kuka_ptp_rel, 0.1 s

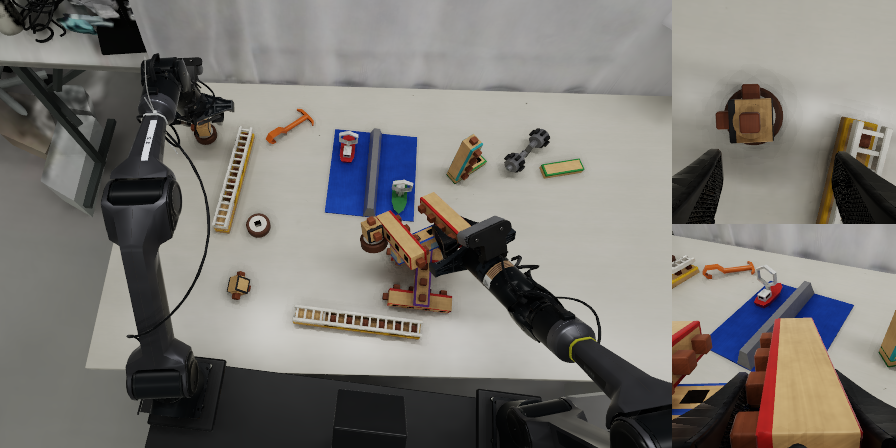R joints 17 79 -21 -33 -28 25, 313 -148 174, 75 49 -45, 53 -85 -3, 43. L joints 9 138 -122 -3 64 1, 541 375 100, 28 0 -96, 15 -99 4, 63. Camera -38 35 950, 39 3 -92, 11 -99 2

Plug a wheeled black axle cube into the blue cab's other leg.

R: GRIP(0.0)
L: PTP_REL {A1 0.07, A2 0.62, A3 -0.86, A4 0.31, A5 0.25, A6 -0.24}
L: GRIP(63.5)
